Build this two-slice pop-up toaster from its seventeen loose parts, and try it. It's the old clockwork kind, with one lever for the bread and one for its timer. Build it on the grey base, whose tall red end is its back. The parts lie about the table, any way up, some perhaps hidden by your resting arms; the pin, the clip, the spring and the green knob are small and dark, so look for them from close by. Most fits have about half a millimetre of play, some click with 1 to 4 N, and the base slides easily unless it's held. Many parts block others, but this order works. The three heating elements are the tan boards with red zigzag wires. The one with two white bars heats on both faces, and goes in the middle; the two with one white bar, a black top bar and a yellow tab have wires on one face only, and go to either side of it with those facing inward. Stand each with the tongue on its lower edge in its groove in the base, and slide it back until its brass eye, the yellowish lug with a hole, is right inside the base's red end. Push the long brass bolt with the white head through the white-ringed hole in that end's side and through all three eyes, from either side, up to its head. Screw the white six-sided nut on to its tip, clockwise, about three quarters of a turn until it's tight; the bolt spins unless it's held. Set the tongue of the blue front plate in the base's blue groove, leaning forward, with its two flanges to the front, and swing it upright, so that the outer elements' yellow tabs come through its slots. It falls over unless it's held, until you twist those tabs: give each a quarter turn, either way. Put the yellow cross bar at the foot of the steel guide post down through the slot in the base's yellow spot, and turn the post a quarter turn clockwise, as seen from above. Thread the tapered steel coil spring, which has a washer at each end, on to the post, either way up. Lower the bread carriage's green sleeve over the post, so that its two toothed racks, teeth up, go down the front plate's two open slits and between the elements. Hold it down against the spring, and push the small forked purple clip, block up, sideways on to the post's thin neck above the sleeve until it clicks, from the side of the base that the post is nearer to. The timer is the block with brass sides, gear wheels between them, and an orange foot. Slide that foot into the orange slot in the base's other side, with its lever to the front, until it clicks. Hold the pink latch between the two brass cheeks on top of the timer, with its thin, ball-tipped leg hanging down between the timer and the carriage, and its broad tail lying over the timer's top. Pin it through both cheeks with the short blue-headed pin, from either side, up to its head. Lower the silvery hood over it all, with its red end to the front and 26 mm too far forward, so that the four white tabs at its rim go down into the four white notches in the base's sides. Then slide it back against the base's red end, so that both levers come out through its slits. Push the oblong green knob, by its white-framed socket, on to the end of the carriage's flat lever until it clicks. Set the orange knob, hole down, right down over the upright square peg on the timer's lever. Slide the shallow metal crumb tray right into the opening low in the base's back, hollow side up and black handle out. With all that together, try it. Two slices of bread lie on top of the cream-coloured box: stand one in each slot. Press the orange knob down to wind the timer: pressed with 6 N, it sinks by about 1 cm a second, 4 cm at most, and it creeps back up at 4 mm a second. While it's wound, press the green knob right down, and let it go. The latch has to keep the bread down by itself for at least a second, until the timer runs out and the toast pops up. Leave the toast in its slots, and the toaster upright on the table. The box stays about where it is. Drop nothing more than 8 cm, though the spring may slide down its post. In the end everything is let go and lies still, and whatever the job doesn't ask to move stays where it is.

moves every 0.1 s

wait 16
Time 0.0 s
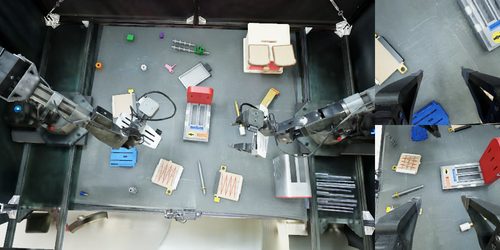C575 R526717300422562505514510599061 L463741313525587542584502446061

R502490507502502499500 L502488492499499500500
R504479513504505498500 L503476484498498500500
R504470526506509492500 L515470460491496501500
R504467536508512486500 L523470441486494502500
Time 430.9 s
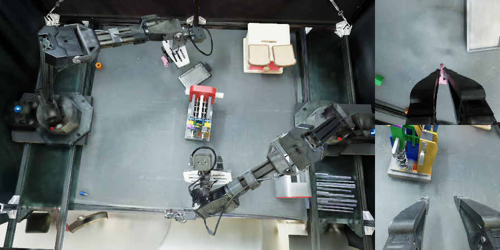C575 R517744289520561577596472497036 L478741376488599511538515409003

R535507472452502485500 L504434490517545514498
R536503468451503488500 L504437491517544515498
R531490462450501495500 L505440492518542517498
R525479459449500501500 L505443491519542518498
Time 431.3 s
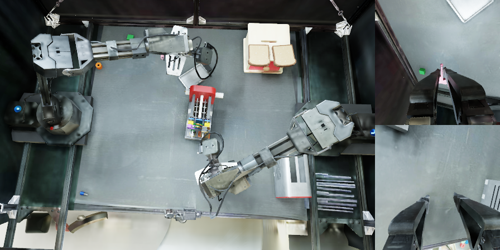C575 R529743277530591529592464518036 L478724372480590538478534408003

R515461464452498511500 L508448489520540519498
R507450470454497519500 L509451487521539520498
R500438483462495529500 L510456484522538522498
R496431494468494536500 L512458481524538523498
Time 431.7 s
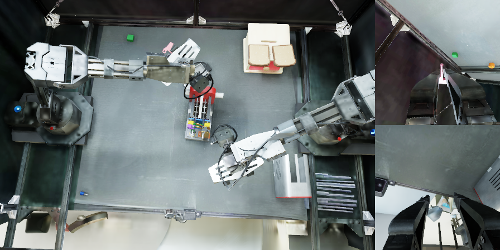C575 R531724267503598480593505535036 L481711367484572567428538442003

R496428508478493542500 L515461477525536524498
R496429520485493545500 L518462473526536523498
R499432527493493547500 L520464469527534522498
R501435531498494548500 L522466465527534521498
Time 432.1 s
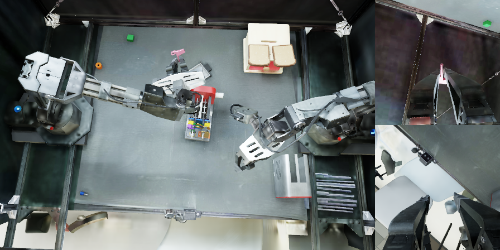C575 R531697274454580462569559541036 L488702357501545589403520491003

R502442531503494548500 L521470463525530518498
R501447531507495548500 L520473464524527516498
R497456531512498546500 L516477467521523512498
R493461532515500545500 L514480470518519510498
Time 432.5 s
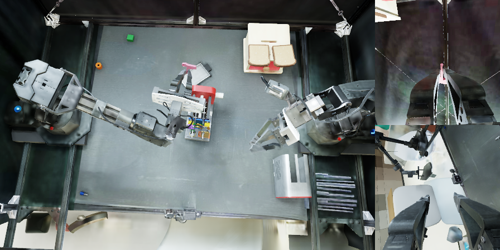C575 R533678283421549463526582552036 L494697345522525594403499523003

R487474529517503537500 L510483476514514507498
R482485530515507529500 L507485480511511504498
R480496527514509519500 L503488490506506501498
R478503527512511514500 L501490496503503500498
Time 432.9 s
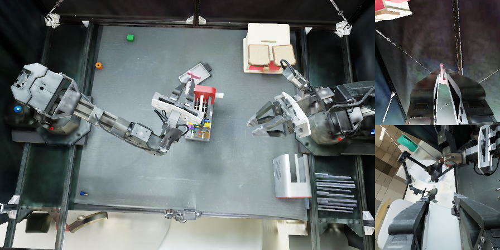C575 R531667293405516474493571570036 L497695338534516593408487536003

R477510528514512510500 L499490499
R475515529515512507500 L499490500
R474520533516514504500 L499489500
R475523535517516502500 L499489500
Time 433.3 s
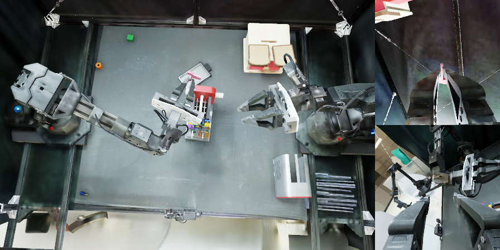C575 R525669303401508489495555583036 L497696338534516593408486536003

R474529544520520499500 L499489500501500497498
R480526534511517497500 L499489500501500497498
R480531542511520495500 L499489500501500497498
R479534547515520493500 L499489500
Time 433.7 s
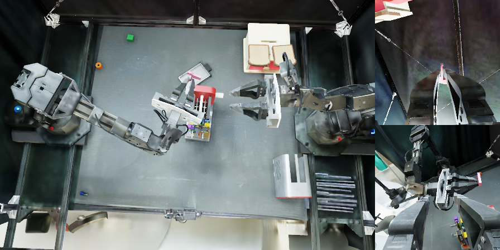C575 R520674315401507510512536592036 L497696338534516593408486536003

R477537553520522492500 L499489500501500497498
R477534548516518492500 L499489500501500497498
R477531540512514492500 L499491500
R477523529508509494500 L499494500
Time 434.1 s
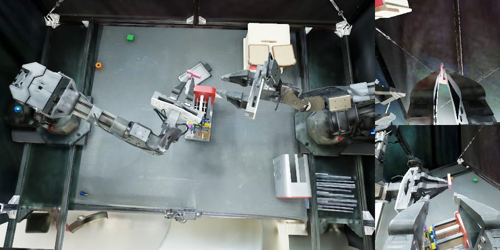C575 R514683329405511529531518594036 L497694338534514593408487536003

R478515522505506496500 L500497499
R484509513502504498500
R490506509500503499500
R493506506
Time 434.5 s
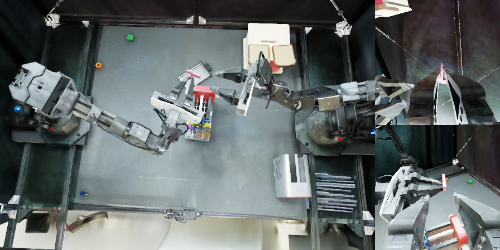C575 R511685332406512532533514593036 L497693338534514593408487536003

R494506506
R494506506
R495505506
R495505506
R495505506
R495505506
R495505506
R495505506
R495505506
R495505506
